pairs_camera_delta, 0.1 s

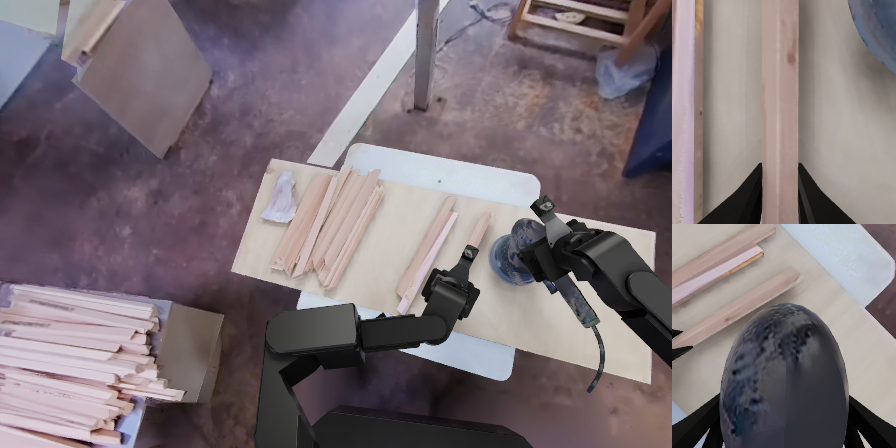R 390 46 769, -6 -2 100, 87 -50 4, 71. L 263 138 894, 34 -3 94, 85 42 -30, 21. Base. Camera 952, -15 -34 -93

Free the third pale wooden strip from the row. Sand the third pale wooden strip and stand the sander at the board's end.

R: position x=+0 y=+0 z=+0 grip=-41 | L: position x=+1 y=+5 z=+9 rotation rx=-0.3 ry=-0.1 rz=+0.1 grip=-17
